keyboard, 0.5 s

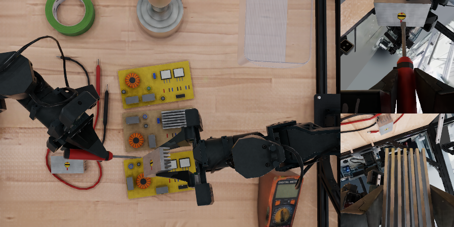R 1 536 -80, -95 24 -18, 9 -34 -94, 44. L -111 494 -60, 71 11 -69, 46 -82 34, 17. Camera 704, 4 100 3, 100 -4 0

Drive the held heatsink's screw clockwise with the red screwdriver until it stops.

R> x44 L> d13 f5 s8 i1 j1 x17
